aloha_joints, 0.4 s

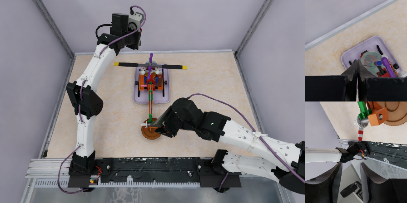R joints 57 59 47 -30 -4 93, 134 -13 201, 34 67 -66, -41 -53 -74, 34. L joints -21 131 140 -39 8 6, 570 67 261, 75 -44 -50, -51 -86 0, 0. Camera -114 -18 855, 49 2 -87, 0 -100 -2
[-0.368, 2.279, 2.435, -0.679, 0.132, 0.098, 0.00, 0.997, 1.023, 0.829, -0.527, -0.063, 1.619, 0.39]

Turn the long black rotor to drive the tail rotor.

[-0.316, 2.300, 2.342, -0.609, 0.197, 0.149, 0.00, 0.997, 1.023, 0.829, -0.527, -0.063, 1.619, 0.39]
